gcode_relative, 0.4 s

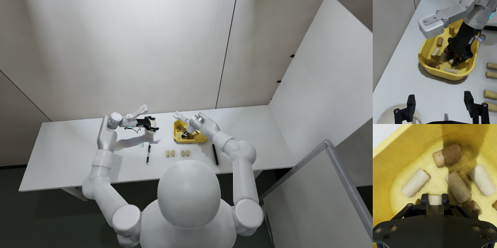R 596 -11 22, 23 30 -93, 73 -69 -4, 18. L 593 169 187, 27 -77 -58, -95 -33 0, 71. Camera -112 7 1248, 55 -3 -84, -6 -100 -1

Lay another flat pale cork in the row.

T1 G91 G1 X-1.4 Y0.5 Z9.6 A-0.1 B-0.1 C0.1 S0.0
